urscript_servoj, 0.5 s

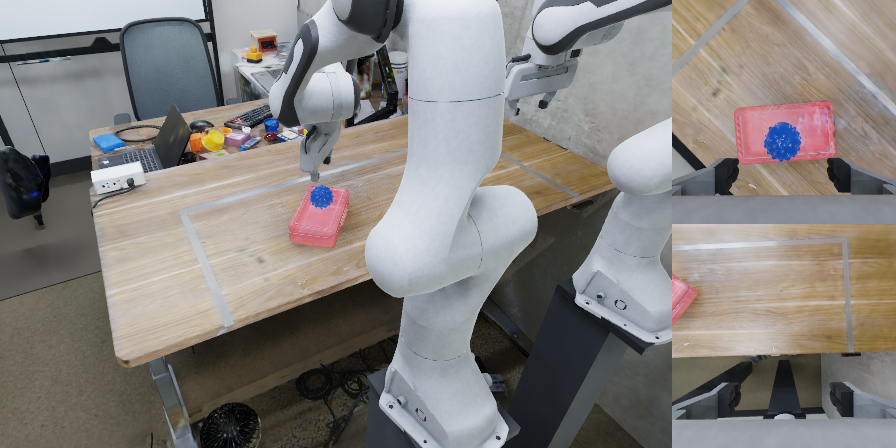R joints -1 -39 -1 -159 -1 120 46, 327 -262 315, 1 0 -100, -4 -100 0, 78. L joints 0 12 -7 -130 3 141 -9, 527 185 174, -1 1 -100, 70 -71 -2, 78. Camera -352 624 727, 71 -39 -59, -48 -88 0
servoj([-0.0196, -0.6870, -0.0122, -2.7755, -0.0143, 2.0980, 0.7991]) # right
rq_move(0) # right
servoj([-0.0025, 0.2064, -0.1189, -2.2737, 0.0583, 2.4669, -0.1601]) # left
rq_move(1) # left

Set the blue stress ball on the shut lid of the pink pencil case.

servoj([0.0126, 0.2111, -0.1304, -2.2667, 0.0555, 2.4620, -0.1517]) # left
